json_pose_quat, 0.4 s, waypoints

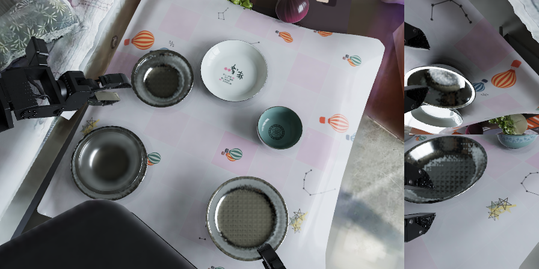R 175 -163 64, 36 43 -83, -53 -63 -56, 7. L 393 304 71, 54 -46 -70, 54 -45 71, 23. Camera 167 -12 902, 23 10 -97, 41 -91 0
{"right": {"position": [0.175, -0.163, 0.064], "rotation": [0.277, -0.898, 0.328, -0.099], "gripper": 0.007}, "left": {"position": [0.393, 0.304, 0.071], "rotation": [0.350, 0.835, 0.392, 0.161], "gripper": 0.023}}

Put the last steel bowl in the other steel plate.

{"right": {"position": [0.175, -0.162, 0.064], "rotation": [0.278, -0.897, 0.328, -0.099], "gripper": 0.000}, "left": {"position": [0.419, 0.281, 0.040], "rotation": [0.351, 0.835, 0.392, 0.161]}}
